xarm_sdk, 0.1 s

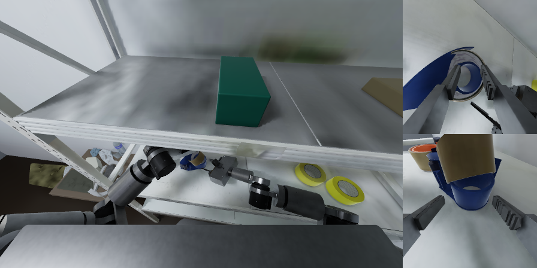R 440 -31 48, 52 70 -49, 80 -59 0, 64. L 486 42 108, 50 -42 -76, 5 -86 51, 27. Base. Camera 81 0 684, 68 0 -73, 0 -100 0
right.set_servo_cartesian([440.3, -31.1, 48.1, -180.0, -60.4, 53.5])
right.set_gripper_position(692)
left.set_servo_cartesian([486.0, 42.0, 108.0, 146.2, -23.9, 18.4])
left.set_gripper_position(296)
base.move(0.0, 0.0, 0.0)

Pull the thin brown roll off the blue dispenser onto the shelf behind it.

right.set_servo_cartesian([441.4, -35.3, 33.6, -180.1, -60.1, 53.6])
right.set_gripper_position(811)
left.set_servo_cartesian([499.1, 35.4, 107.0, 144.2, -20.2, 23.8])
left.set_gripper_position(337)
base.move(-0.1, -0.1, 0.0)
